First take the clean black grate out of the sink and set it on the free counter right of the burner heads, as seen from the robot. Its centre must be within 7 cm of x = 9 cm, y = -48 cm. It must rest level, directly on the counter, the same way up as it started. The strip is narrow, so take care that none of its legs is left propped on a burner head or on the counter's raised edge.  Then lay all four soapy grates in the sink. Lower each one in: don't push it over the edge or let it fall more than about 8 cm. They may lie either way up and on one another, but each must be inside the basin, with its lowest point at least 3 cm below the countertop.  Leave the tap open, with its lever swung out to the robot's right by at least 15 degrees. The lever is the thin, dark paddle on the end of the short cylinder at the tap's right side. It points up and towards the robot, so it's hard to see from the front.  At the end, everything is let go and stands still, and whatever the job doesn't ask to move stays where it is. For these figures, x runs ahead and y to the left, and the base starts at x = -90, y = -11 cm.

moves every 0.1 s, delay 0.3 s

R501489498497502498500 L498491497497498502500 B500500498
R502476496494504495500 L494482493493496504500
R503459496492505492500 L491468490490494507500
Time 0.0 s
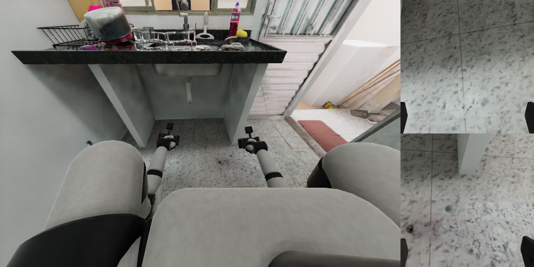C547 R583659380512567573598482500089e572604264 L445654384489565575598520497089e453603266

R503449497490506491500 L488459488488492509500
R505443499491506490500e492492522 L488452490488492510500e506493519
R504444499491506490500e490490525 L491453492488493509500e508490523
R497452499494504495500 L498459495493496504500
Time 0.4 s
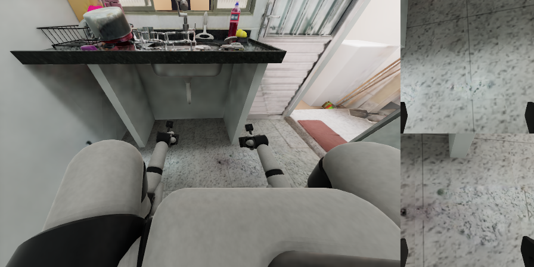C547 R584649376522576561596474497089e572603267 L442645379478575563596528501089e453602269

R497456502498502498500 L500461498
R501458502 L498464497
R500459501 L498466497
R500458501 L499464499
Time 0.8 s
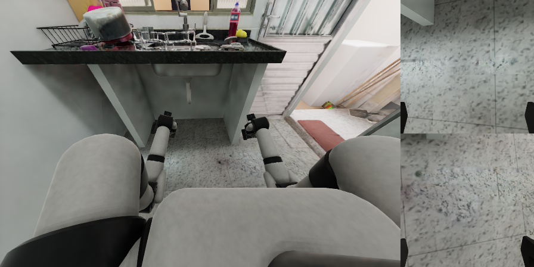C547 R586630374533580551593464495089e572599274 L440627376467578553593536504089e453599275

R502458501 L499462500
R505455500 L493458498
R505452500 L493455498
R503453501503499499500 L495458499502500501500
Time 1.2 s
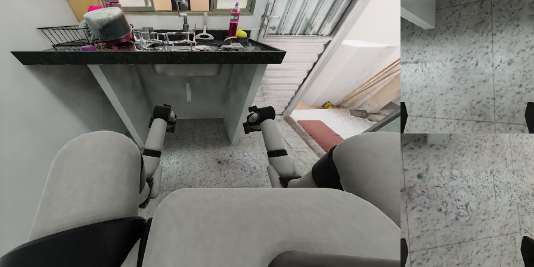C547 R584618373532580551594465496089e575594277 L442616375469579553594535503089e450594277

R502467499500501499500 L496471497498498501500
R502467498 L497470497497498501500
R503462499502500499500 L497466497500500501500
R501471498499501499500 L498473496498499501500
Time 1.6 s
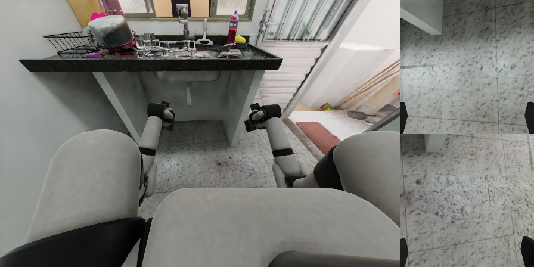C546 R586613377532578553594465496089e579592279 L441611377469578555594535504089e448592279

R501469498 L498472496497498501500
R502465498501500500500 L497469496500500501500
R501471498499502499500 L498475496498498500500
R501468498 L498472496497498500500
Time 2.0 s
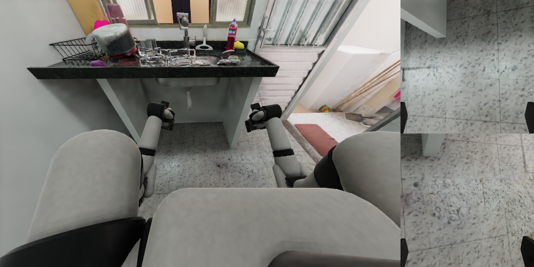C545 R588612378532578554593464497089e581591281 L442610377468578554593536505089e451591279

R502465498501500500500 L498469497500500500500
R501472498498501500500 L497474496498499501500
R501468498 L497471496497498501500
R502464499501500499496 L497468497500500501500
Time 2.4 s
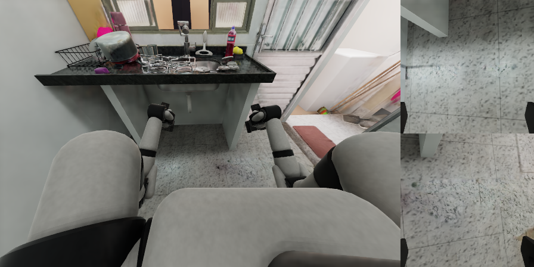C546 R582615376532578553593465496089e575594279 L437613377469577555593535504089e444594279

R501470498499502499496 L498474496498499501500
R501468497 L498471496497498500500
R502465498501500499500 L496468496500500500496
R501472497499501499500 L498475496498499501495
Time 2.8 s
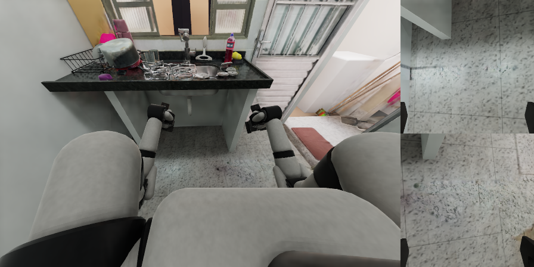C546 R587611375532578554593464497086e581591277 L442610374468577555593536505089e450591276

R501467498 L498471496497498501500
R502464498501500500500 L497468497500500500500
R501472498499502500500 L499474497498499500500
R502468498498503499500 L498472496497498501500
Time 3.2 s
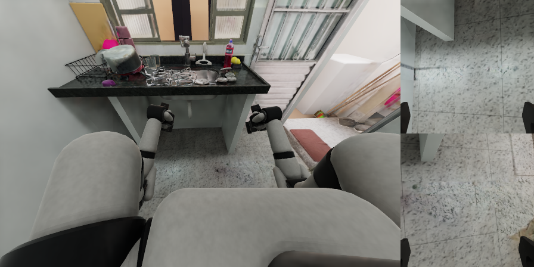C546 R591612370533578553593464495086e582591273 L445611372468578555593536503084e451591274

R502464498501500499500 L498469497500500500500
R501472498499501499500 L498474497498499501500
R501468498 L498471496497498501500
R503465498501500500500 L496467496500500500500
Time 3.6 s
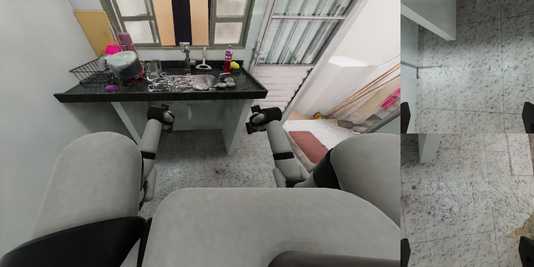C546 R587614377532578554593465496086e580593280 L442612378468578555593535504084e450593280

R501472497499502500500 L498473496498499500500
R502468497 L496471496498498501500
R502468496497498501500 L495471495496502500500
R504465496496493501500 L496468495496506499500
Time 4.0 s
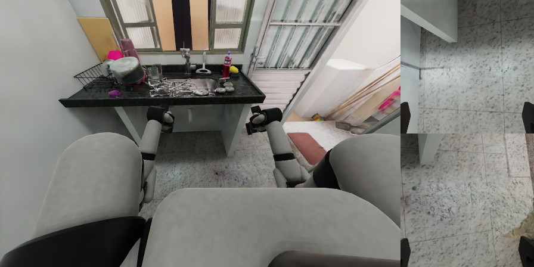C546 R586613373533578554593464496086e579593276 L440612375469578555594535503084e446592277

R508463496495489501500 L492467494494511499500
R508460498495485502500 L492464496494515498500
R506462498495483503500 L492464496494517497500
R507465498495482502500 L492468496494518497500
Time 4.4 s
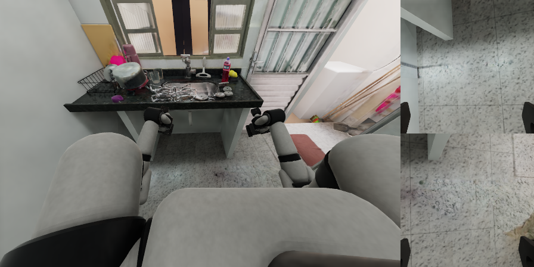C546 R589616369525582551594467506086e589590272 L442615369476582552594532494084e441590272

R506470497495482503500 L491473495494518497500
R507470498496483503500 L490473496495517498500
R508470497496483503500 L491473495495517498500
R507473496495482503500e527427492 L492475494495517497500
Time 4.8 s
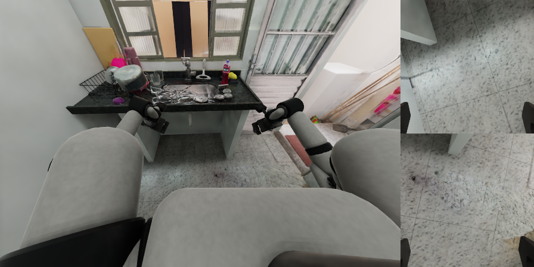C546 R592607373506588547591476533086e609570278 L442606372495588548591524467084e426571276

R510474494495483503500e519431490 L490476492495516497500
R514473494495484503500 L488477491494516497500e487441489
R514471492496485502495 L487478489494516498500e491447487
R513471488496486502495 L486474489496516498500
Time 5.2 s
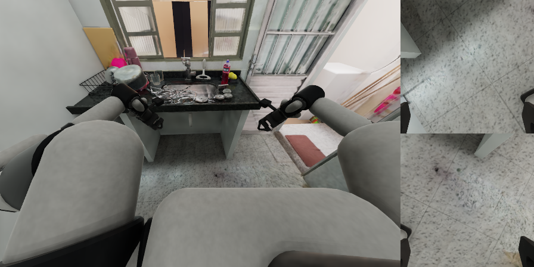C546 R592599369487592538580487558086e620546275 L442597370512591540581514443084e415548273

R516472482498492501500 L487474486498514499500
R518474478499497500500 L487477481499512500500
R517474476 L491479477499511500500
R512484485 L493486485499507500500
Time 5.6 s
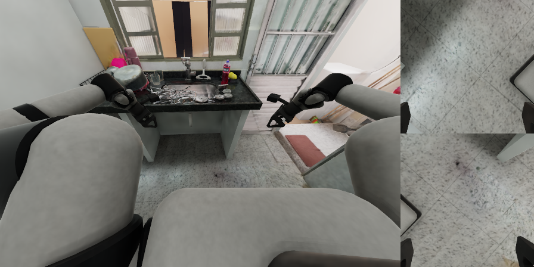C546 R597589364476593529569495572081e623527268 L439590364525592529565507424084e412530267

R513485484500499499500 L492489481499507500500
R511485477 L495487475499510498500
R518479472500499499500 L490483469498511500500
R512480484 L491485481499507501500
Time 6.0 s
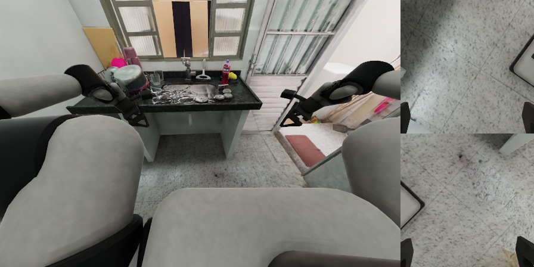C546 R602582356475593528568496574081e621511260 L437583358530592526554506416084e412515260

R510483483500499499500 L493485482500507500495
R508485476499498502500 L497486476500510498495
R515482470 L492485470499511499500
R511482484501499499500 L494485483500507500500
